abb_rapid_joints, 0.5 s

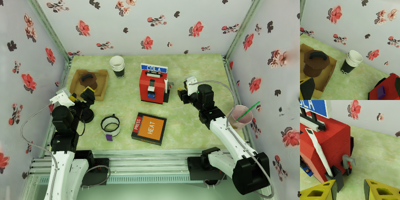R joints 15 59 37 -2 -8 -5, 337 -183 224, 83 39 -40, 43 -90 2, 30. L joints 1 29 33 -10 3 -32, 271 297 305, 99 -4 -12, 3 -85 52, 93. Camera -158 -15 985, 49 0 -87, -1 -100 -1
T_ROB_R: MoveAbsJ [15.3,59.3,37.4,-1.6,-8.4,-4.8], vmax, fine, tool0;
T_ROB_R: g_MoveTo 29.6;
T_ROB_L: MoveAbsJ [0.6,28.5,32.7,-10.2,2.8,-31.7], vmax, fine, tool0;
T_ROB_L: g_MoveTo 93.0;

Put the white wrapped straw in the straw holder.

T_ROB_R: MoveAbsJ [16.4,63.6,37.6,7.9,-18.2,-9.8], vmax, fine, tool0;
T_ROB_R: g_MoveTo 30.2;
